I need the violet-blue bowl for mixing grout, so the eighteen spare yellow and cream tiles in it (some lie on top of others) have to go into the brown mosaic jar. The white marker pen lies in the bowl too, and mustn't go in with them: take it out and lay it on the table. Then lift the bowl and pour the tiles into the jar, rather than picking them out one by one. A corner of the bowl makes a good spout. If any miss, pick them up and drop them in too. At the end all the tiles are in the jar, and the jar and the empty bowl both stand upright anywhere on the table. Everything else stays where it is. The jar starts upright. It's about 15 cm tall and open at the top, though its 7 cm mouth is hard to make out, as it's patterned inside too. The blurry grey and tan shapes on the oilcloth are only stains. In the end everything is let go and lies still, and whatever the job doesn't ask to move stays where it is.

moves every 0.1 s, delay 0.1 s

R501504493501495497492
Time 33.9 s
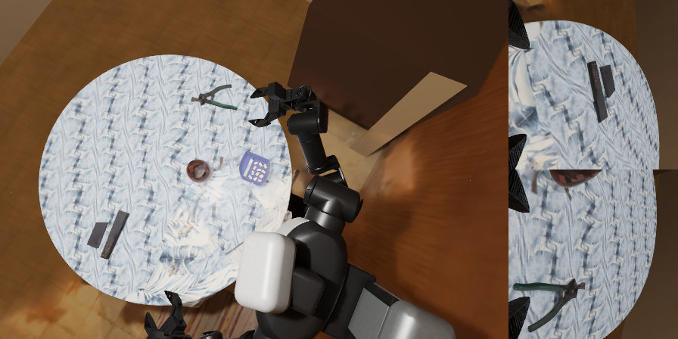C582 R492767347420560506507500600093e569758272 L407770166437560550563501578093e520757127

R502508486502489493491
R503514475503482489477e535486519
R504517468504478486481e542481523
R507521462506477484471
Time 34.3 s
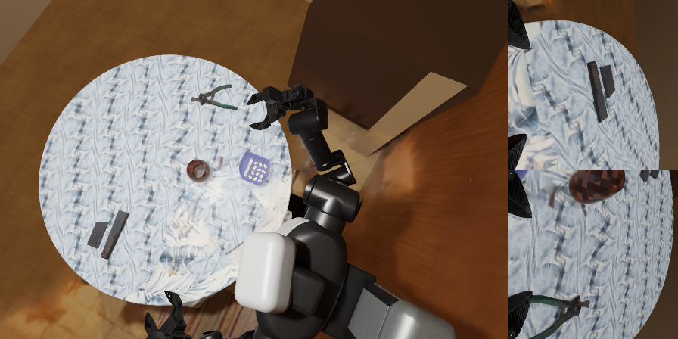C582 R493771338429570492484496599074e577755276 L407770166437560550563501578093e520757127

R505521459507477486479
R505522458508477487471e533478516
R505522458509476487479e534473522
R507524456510475487473
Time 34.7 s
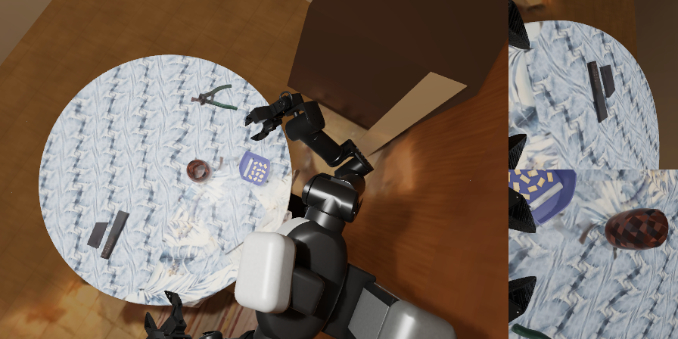C582 R494779323449584481452490587043e589747283 L407770166437560550563501578093e520757127

R507524457511476489482
R506524459512477490486e517476521
R505525461512476491493e512473527
R507526464512476491500
